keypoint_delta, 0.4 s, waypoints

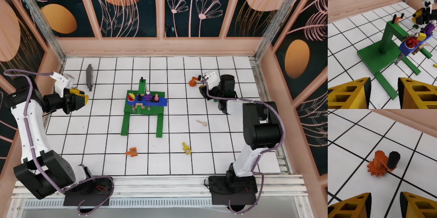R 213 872 632, -35 52 78, 87 -14 48, 31. L -299 684 445, 69 47 55, 70 -25 -67, 29. Camera 967, 1 87 49, 100 -1 0

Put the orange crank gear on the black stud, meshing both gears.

R533473561453525412431531452 L500500500503499497497501503
